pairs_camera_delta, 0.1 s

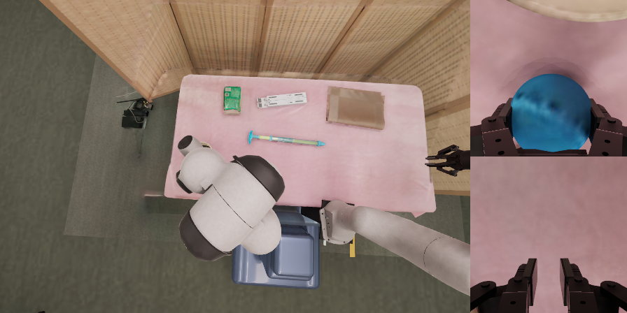R 877 22 834, -24 8 97, -23 96 -14, 20. L -85 95 987, 33 46 82, 72 -69 10, 51. Camera 1023, 0 -14 -99

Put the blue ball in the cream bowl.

R: position x=+0 y=+0 z=+0 rotation rx=+0.0 ry=+0.0 rz=-0.1 grip=+1 | L: position x=-2 y=-1 z=-5 rotation rx=-0.4 ry=+0.0 rz=+0.0 grip=-40
